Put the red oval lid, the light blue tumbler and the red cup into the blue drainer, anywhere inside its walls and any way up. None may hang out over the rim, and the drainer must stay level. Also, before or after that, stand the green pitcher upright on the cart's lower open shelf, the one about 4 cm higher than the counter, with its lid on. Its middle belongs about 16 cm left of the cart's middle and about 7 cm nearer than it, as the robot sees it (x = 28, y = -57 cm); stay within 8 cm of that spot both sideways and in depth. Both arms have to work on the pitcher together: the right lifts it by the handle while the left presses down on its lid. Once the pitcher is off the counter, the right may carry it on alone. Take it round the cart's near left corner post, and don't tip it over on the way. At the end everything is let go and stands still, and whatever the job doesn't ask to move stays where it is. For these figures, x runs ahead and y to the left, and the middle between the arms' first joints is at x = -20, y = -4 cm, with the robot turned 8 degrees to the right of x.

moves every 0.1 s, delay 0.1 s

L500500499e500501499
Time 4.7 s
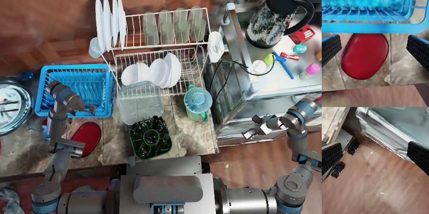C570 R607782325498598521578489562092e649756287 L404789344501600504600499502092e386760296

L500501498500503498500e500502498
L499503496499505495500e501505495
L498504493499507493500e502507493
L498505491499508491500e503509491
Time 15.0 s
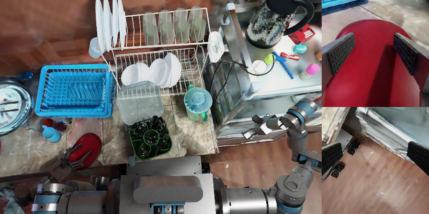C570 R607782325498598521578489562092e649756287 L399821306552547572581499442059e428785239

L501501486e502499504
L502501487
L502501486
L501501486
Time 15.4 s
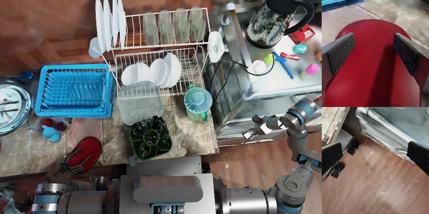C570 R607782325498598521578489562092e649756287 L400821301552546572581500442059e429785238

L501501486
L501501491e500500506
L501501492e500500509
L501500492
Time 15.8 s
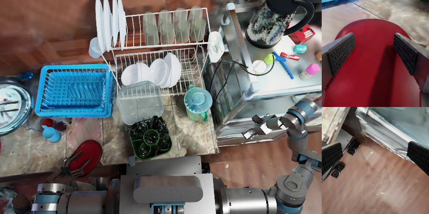C570 R607782325498598521578489562092e649756287 L401821296552546572581500442059e430784237

L500501491
L500496495
L500490498
L500487500
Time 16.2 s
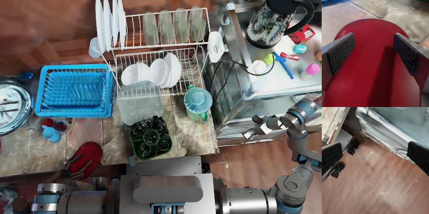C570 R607782325498598521578489562092e649756287 L401820293552547571581499441059e429784238

L500486501
L500486500
L499485500
L500491500
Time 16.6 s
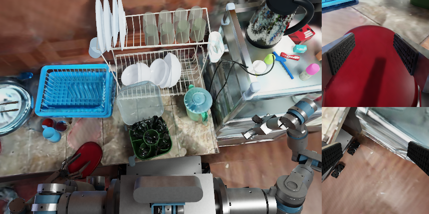C570 R607782325498598521578489562092e649756287 L401814293552547571581498442059e428785239

L500498501
hold
hold
L499500499e499500497
L497499498500500498500e494501488
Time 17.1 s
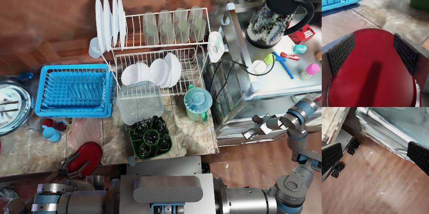C570 R607782325498598521578489562092e649756287 L401813293552547571581499441059e427785238

L495499496499501494500e488502476
L493498492498501491500e481501464
L493496489496501488500e477498454
L495494486495500484500e473493447
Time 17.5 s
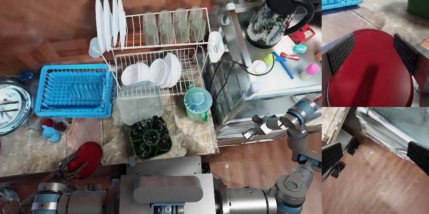C570 R607782325498598521578489562092e649756287 L399812291557543570580489441059e422785227

L497492482493499479500e470487442
L498490478489498475500e467481439
L497489476486496471500e465474439
L494489475483494469500e464467441
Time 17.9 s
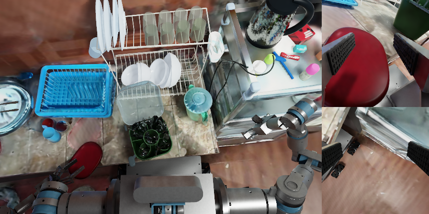C570 R607782325498598521578489562092e649756287 L397808284568530567572456447059e410779204

L490492475480492468500e465462446
L486496475478489468500e467458452
L481501475476487469500e470457458
L478506475476486472500e473458467
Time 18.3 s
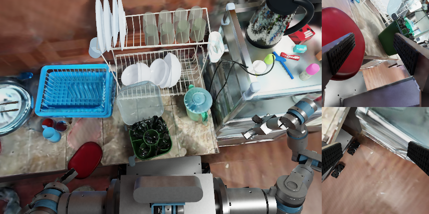C570 R607782325498598521578489562092e649756287 L393805274569516571545414475059e396763182

L477509477478487476500e476462474
L479511480480488481500e480467481
L483510484485491487500e486475487
L489507489491494492500e492486493
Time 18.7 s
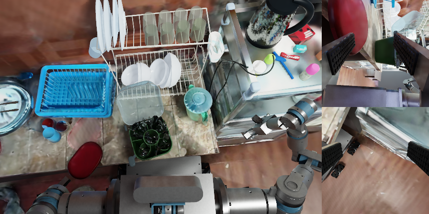C570 R607782325498598521578489562092e649756287 L384808265560517578516402509059e388749172

L495502496497498497500e497495498
hold
hold
hold
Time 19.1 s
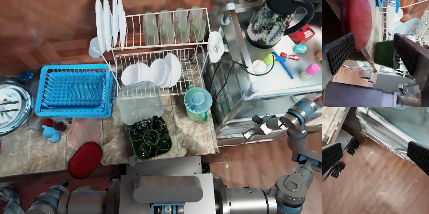C570 R607782325498598521578489562092e649756287 L382810263558518579510402514059e386746171

hold
L500503500e500502501
L500510501502499498500e497510508
L501517502504499497500e494519516
L503522505505500496500e491526524
L505523507506500495500e489528530
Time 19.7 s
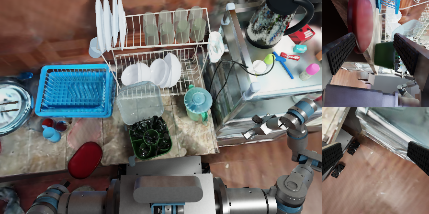C570 R607782325498598521578489562092e649756287 L382815264557513581507401511059e384751175

L506521508506500495500e488527532
L506517509505501495500e489523530
L505512508505501496500e491518526
L503506505503500498500e495511516
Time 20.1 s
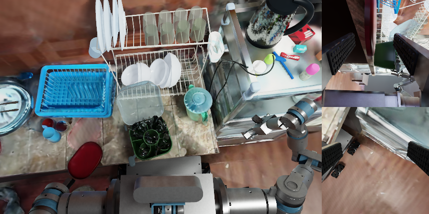C570 R607782325498598521578489562092e649756287 L384823267558502581501400502059e380761186

L501502502e500503504
hold
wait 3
L506501507e505501498
L516502521e513503495
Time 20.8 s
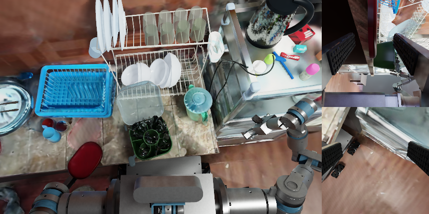C570 R607782325498598521578489562092e649756287 L385824269559500581500400500059e379764190

L518501523e514503495
L509500512e507502497
L501500502
hold
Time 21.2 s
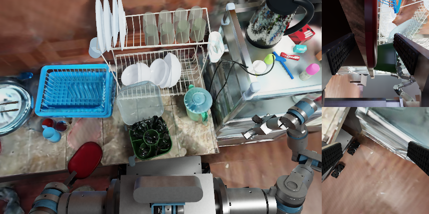C570 R607782325498598521578489562092e649756287 L390824275559500581500400500059e383765188

hold
hold
L500500500500500500460
L500500500500500500460
L500500500500500500460
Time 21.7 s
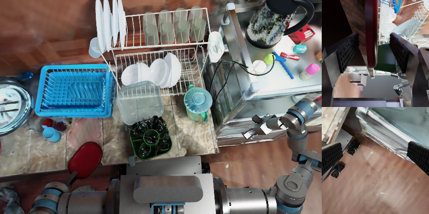C570 R607782325498598521578489562092e649756287 L390824275559500581500400500038e383765188

L500500500500500500473
L500500500500500500488
L500500500500500500488
L500500500500500500488
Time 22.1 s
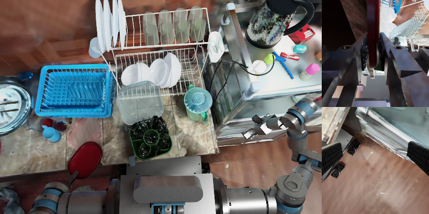C570 R607782325498598521578489562092e649756287 L390824275559500581500400500013e383764188

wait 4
L499497499e500498497
L495489494500499502490e500490488
L491477489500499503490e500480477
L489466484500498502490e500471470
L491456483501498502490e500462465
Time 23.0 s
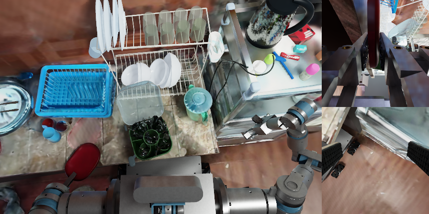C570 R607782325498598521578489562092e649756287 L388818272558502582502400500013e383758181

L495447484e500454464
L500442486e501449466
L506440489499501500490e501447470
L511443493499502498490e501449476
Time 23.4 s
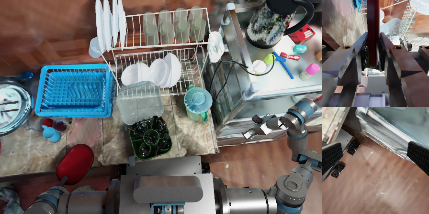C570 R607782325498598521578489562092e649756287 L387795266557502582504400499013e384740168

L513450496499502497490e500455483
L512462498e501465488
L507477499500500499490e501478494
L503492500e499492498
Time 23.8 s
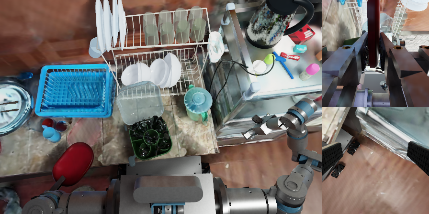C570 R607782325498598521578489562092e649756287 L392776265559501581501400500013e384723161

hold
hold
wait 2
L496501502498501501490e494498502
L485504509494504503490e481494507
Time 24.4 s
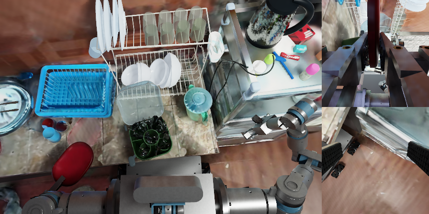C570 R607782325498598521578489562092e649756287 L392775265559501581501400501013e383721161

L473507518489506506490e467490514
L463506530486508509490e456485521
L458500544486508511490e448483530
L459491558487507512490e445482538
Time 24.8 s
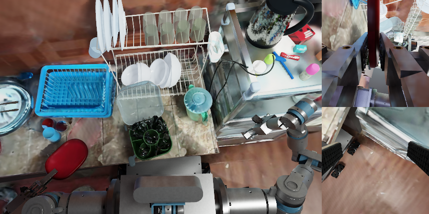C570 R607782325498598521578489562092e649756287 L379777275565520574510402518013e369716167

L466482569490506512490e447483544
L478474576493505510490e452485548
L491468577496504508490e459488549
L502466569499503506490e468491544
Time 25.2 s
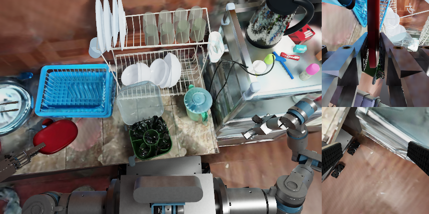C570 R607782325498598521578489562092e649756287 L366768304565540565526408530013e348710184

L508471553501503503490e478494535
L508482531e487497522
L504493512e496499508
L501499502
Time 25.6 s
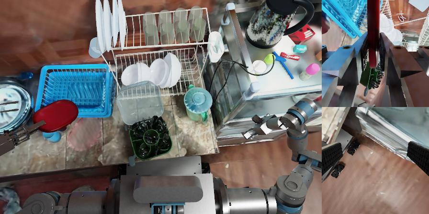C570 R607782325498598521578489562092e649756287 L368758323566542563530409529013e339707197

hold
hold
hold
hold
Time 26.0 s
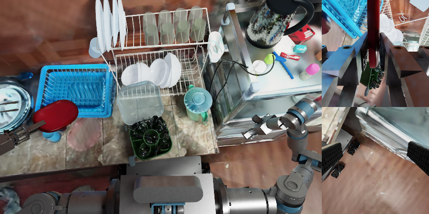C570 R607782325498598521578489562092e649756287 L367758323566542562531409529013e339707198

L499501503499500501490e498499504
L497505512498501502490e493498515
L495509524498503503490e486498530
L496513536497504504490e482498544
L500517545496505505490e482498555
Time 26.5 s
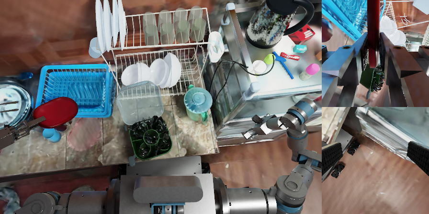C570 R607782325498598521578489562092e649756287 L365761330566546560534411531013e335707206

L505519553496505505490e485500563
L512521557496506505490e490502568
L519521558497506505490e496504570
L526521555497506504490e502507567
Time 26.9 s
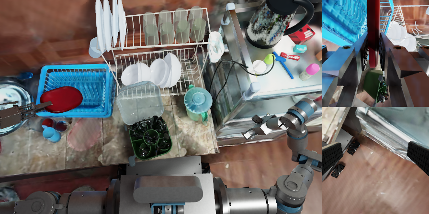C570 R607782325498598521578489562092e649756287 L367769353566554552543416533013e329707232

L528520550498505503490e506508560
L529518541498504502490e509508550
L524513530498503501490e509507538
L516508518e506504523
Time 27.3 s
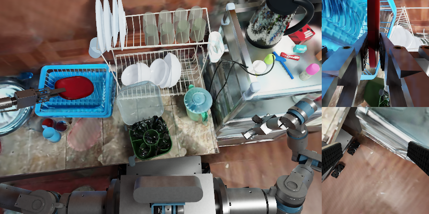C570 R607782325498598521578489562092e649756287 L378776373567558546548419533013e330710255

L507504506e502502508
hold
hold
hold
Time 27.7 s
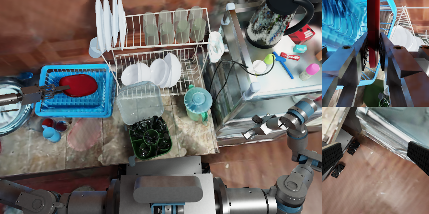C570 R607782325498598521578489562092e649756287 L380778376567559545548419533013e332711260

hold
L502512502e501503504
L507534506e504510509
L509540505500499500490e505513509
L505522501e502507503
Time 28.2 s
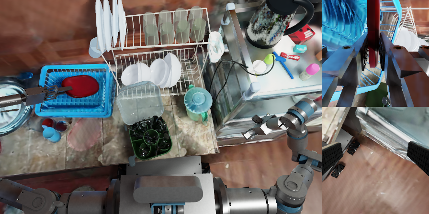C570 R607782325498598521578489562092e649756287 L382787377567559545549419533013e332713262

L501505500
hold
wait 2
L498506498498500502540
L496511497497500504540
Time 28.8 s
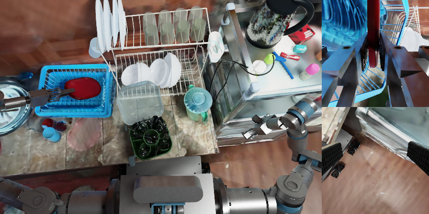C570 R607782325498598521578489562092e649756287 L383791377566559545548419534016e333714263

L494513496497500505540
L494512496497500505540
L494512497497500505526
L494513497498500504514
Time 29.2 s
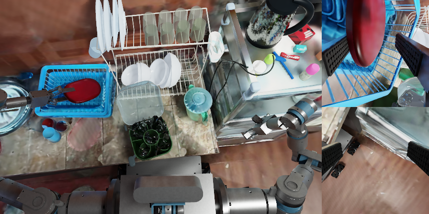C570 R607782325498598521578489562092e649756287 L380795376562566543553424538069e333714263

L494513496497500504500
L495512496497500505500
L497507498499501503500
L497506498499500502500
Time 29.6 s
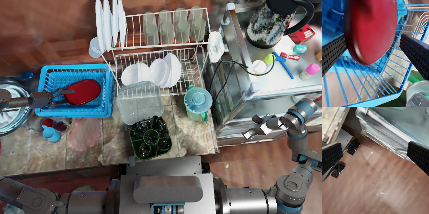C570 R607782325498598521578489562092e649756287 L378800374558571540558429541076e333713264

L496509498498500503500
L497508498498500503500
L497507498498500503500
L496507498498500503500
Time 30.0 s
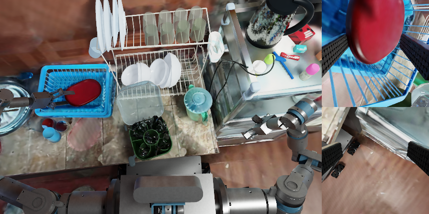C570 R607782325498598521578489562092e649756287 L377804373555574538561433543076e334713265

L497507498
L498505498499500502500
L497497498
L495490497
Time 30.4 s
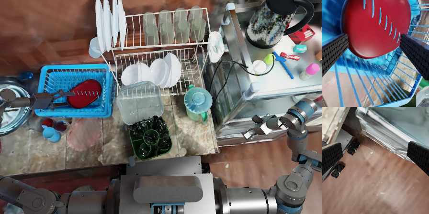C570 R607782325498598521578489562092e649756287 L376806372553576537563436544076e334713265

L496492498
L496492498
L496489497
L497492499
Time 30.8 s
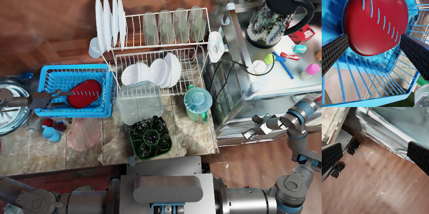C570 R607782325498598521578489562092e649756287 L374802371553577536563436544076e333712264

L499498500
hold
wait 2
L503497497500504502500e500498501
L509487488503515508500e500492501
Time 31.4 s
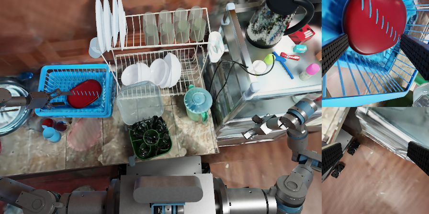C570 R607782325498598521578489562092e649756287 L374801371553577536564436543076e333711264

L511476478506526517500e498484499
L505468472508534524500e498478497
L491463472510537530500e498476496
L477460477510534532500e498477493
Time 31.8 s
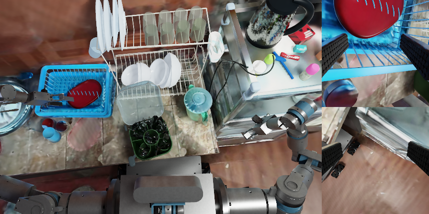C570 R607782325498598521578489562092e649756287 L377790361542588523590456506076e332705263

L469459485510529531500e498480493
L471463492509522526500e498485493
L480475498506513516500e499491495
L492490500502504506500e500497499
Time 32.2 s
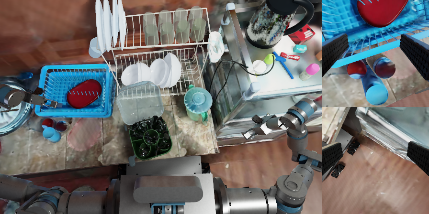C570 R607782325498598521578489562092e649756287 L367775355512596523594496467076e332697261

L498498500
hold
hold
hold
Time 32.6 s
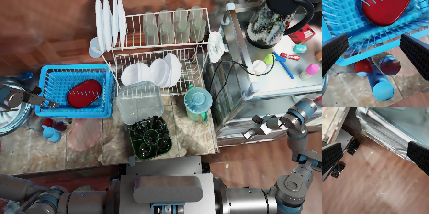C570 R607782325498598521578489562092e649756287 L365774354509597524594500465076e332696261

L502506489497504504500e501499503
L503520462489514514500e504496512
L498529437482525524500e507494520
L488525429479529528500e510494524
L482512439482526527500e510495523
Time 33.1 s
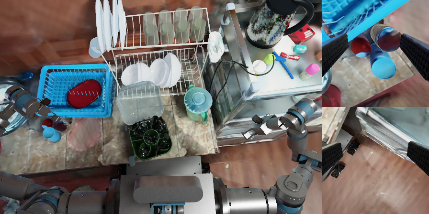C570 R607782325498598521578489562092e649756287 L365782336489599505580512441076e333695265

L486503463489518518500e507497516
L494500487496508507500e503499506
L498500498
hold
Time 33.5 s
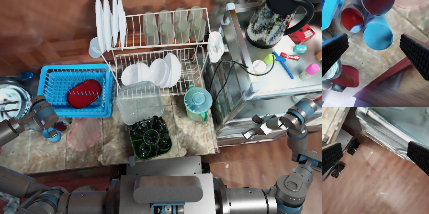C570 R607782325498598521578489562092e649756287 L361784322469595496563518424076e335694271

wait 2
L496515499e499504499
L488543495e495514492
L487549492e494516490
L493525494e497508494
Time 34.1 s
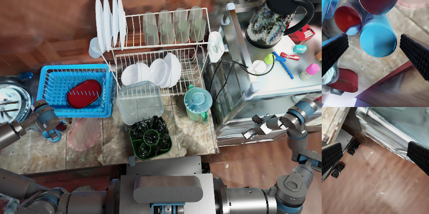C570 R607782325498598521578489562092e649756287 L358795321468595496562518424076e335697269

L499505499
hold
hold
hold
L500500500500500500466
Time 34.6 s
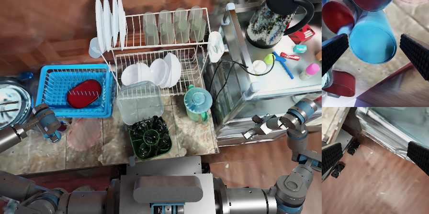C570 R607782325498598521578489562092e649756287 L357799320468595495562517424076e334699268

L500500500500500500466
L500500500500500500477
L500500500500500500487
L500500499500500500487
